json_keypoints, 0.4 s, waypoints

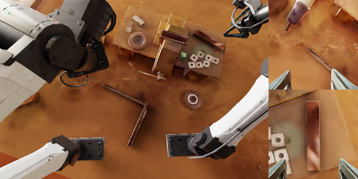R 446 -401 226, 27 34 -90, 78 -63 -1, 65. L 272 129 298, 40 11 -91, 28 -96 1, 49. Camera 82 11 650, 27 -2 -96, -4 -100 1
{"right": {"points": [413.5, -441.8, 334.2, 412.5, -374.2, 226.3, 478.7, -427.9, 225.6]}, "left": {"points": [223.2, 115.3, 407.3, 281.4, 95.7, 298.5, 261.7, 162.2, 298.1]}}

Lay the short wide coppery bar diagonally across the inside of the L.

{"right": {"points": [413.4, -441.4, 333.8, 411.4, -373.3, 226.0, 478.2, -427.5, 224.9]}, "left": {"points": [233.0, 115.1, 415.5, 289.1, 93.2, 306.0, 271.2, 161.3, 305.8]}}
